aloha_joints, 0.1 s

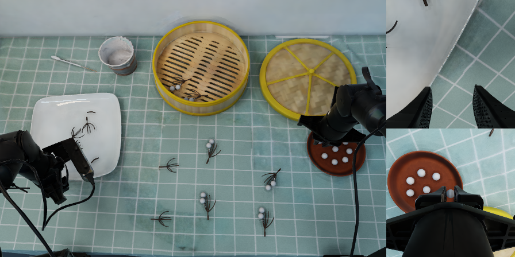R joints 2 101 -55 -1 48 23, 298 -280 55, 0 0 -100, 35 94 0, 13. L joints 13 81 -34 -4 48 71, 191 333 71, 0 1 -100, -83 -56 -1, 36. Camera -1 0 855, 38 3 -92, 1 -100 -3
[0.227, 1.412, -0.597, -0.066, 0.845, 1.237, 0.36, 0.035, 1.767, -0.960, -0.014, 0.841, 0.409, 0.13]

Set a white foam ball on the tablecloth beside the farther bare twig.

[0.227, 1.412, -0.597, -0.066, 0.845, 1.237, 0.37, 0.035, 1.766, -0.960, -0.014, 0.843, 0.409, 0.07]
